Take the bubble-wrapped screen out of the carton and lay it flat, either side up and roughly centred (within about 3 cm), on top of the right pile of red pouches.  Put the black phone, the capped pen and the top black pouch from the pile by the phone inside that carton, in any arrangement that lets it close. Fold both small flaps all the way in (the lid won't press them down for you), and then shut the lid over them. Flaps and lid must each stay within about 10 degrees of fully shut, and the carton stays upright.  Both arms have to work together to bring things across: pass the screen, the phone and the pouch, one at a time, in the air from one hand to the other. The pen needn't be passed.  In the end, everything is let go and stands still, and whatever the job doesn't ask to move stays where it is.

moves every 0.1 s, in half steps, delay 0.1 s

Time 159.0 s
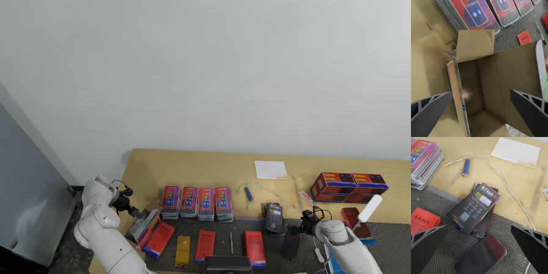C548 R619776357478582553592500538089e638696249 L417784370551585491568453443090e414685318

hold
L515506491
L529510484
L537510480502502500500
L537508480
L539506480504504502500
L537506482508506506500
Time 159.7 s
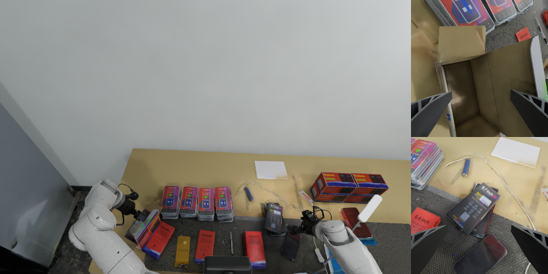C548 R619776357478582553592500538089e638696249 L424787366550586491567455441090e413680315

L535498486513510509500
L531492490517512513500
L524488499517510511500
L520488499512510507500
L518494499517512511500
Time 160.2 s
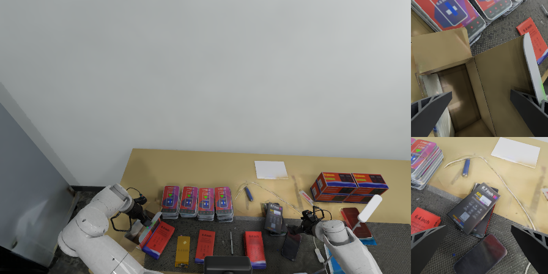C548 R619776357478582553592500538089e638696249 L431788363540592497566469431090e411671308

L520496497519514515500
L504498498519514515489
L484502501521516515489
L474504500519514515482
L474504498519512515487
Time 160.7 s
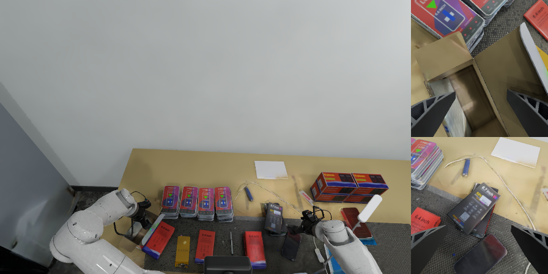C548 R619776357478582553592500538089e638696249 L431788363527596509558492419078e411666303

L474504500519514515482
L476506497519514515487
L474506500519514515482
L476506497519514515488
L476508497519512515485
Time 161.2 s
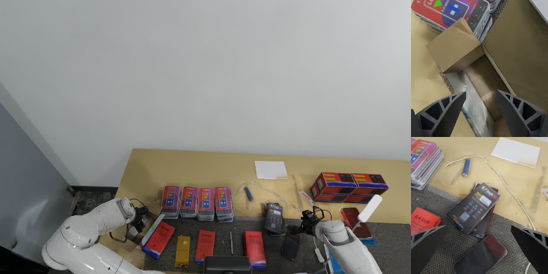C548 R619776357478582553592500538089e638696249 L423790363514596524546515413049e409664299

L478512497517512515490
L476516497517514515494
L478518497517514513500
L482520493513510511500
L490514493506504506500
